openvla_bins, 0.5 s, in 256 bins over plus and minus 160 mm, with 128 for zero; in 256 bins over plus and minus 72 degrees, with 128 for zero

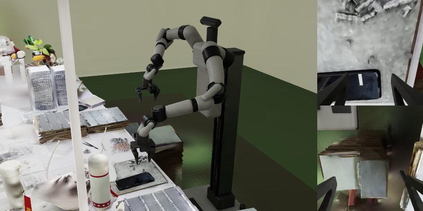R -65 -34 2088, 0 94 34, -94 12 -33, 89. L -71 253 1586, 0 94 34, 94 -11 32, 55. Camera 845, 0 -94 -34

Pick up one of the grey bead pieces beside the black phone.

128 128 128 128 128 128 252 128 150 141 128 128 128 69
